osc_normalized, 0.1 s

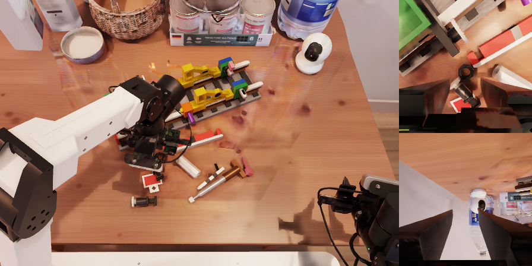R 213 -335 149, 80 -13 -58, 17 99 1, 32. L 320 84 56, 4 -2 -100, -18 -98 1, 39. Camera 3 -4 784, 45 -2 -90, 2 -100 3

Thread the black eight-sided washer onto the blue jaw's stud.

[0.000, 0.000, 0.000, 0.000, 0.000, 0.000, 0.29, 0.001, -0.004, -0.017, 0.000, -0.001, -0.006, 0.08]
